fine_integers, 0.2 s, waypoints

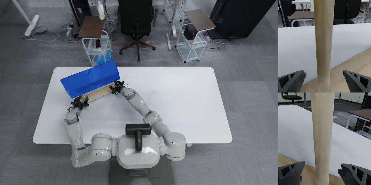R 611 232 62, 64 69 -34, 75 -66 5, 50. L 486 474 62, 93 -13 -34, -15 -99 -1, 49. Camera -147 -1 1336, 47 -1 -88, -1 -100 0
61106,23193,6198,-20575,-9659,-14702,4992,48605,47358,6240,25085,-1962,17529,4920

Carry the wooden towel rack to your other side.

61125,23170,6186,-20578,-9584,-14678,4518,48599,47368,6208,25085,-1962,17529,4470
